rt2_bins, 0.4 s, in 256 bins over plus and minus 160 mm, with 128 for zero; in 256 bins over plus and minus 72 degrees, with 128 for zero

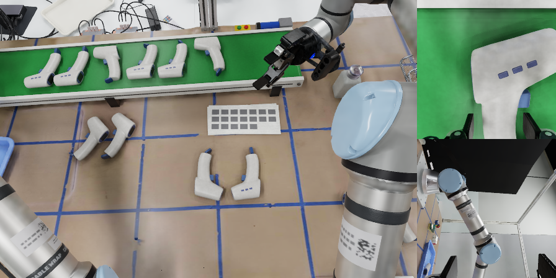R 546 -114 318, -65 75 14, 2 -16 99, 88. L 803 782 104, 18 1 -98, -2 100 0, 57. Camera 178 -13 815, 40 4 -91, -3 -100 -5

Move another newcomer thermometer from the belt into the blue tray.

0 128 128 128 128 128 128 0 128 128 127 128 128 128 91
